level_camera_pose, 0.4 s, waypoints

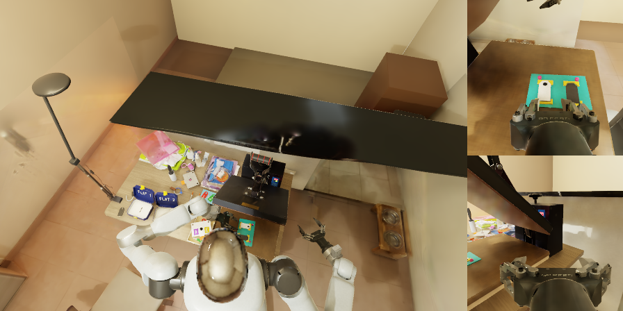R 423 1266 415, -39 26 88, 91 1 41, 102. L 39 1329 410, 72 68 -11, -14 -1 -99, 45. Camera 1455, 1 83 56, 100 -1 0
R606817354461526588591501541102 L510832352572568489486499401045

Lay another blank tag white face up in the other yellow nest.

L469833356574566514519500402046
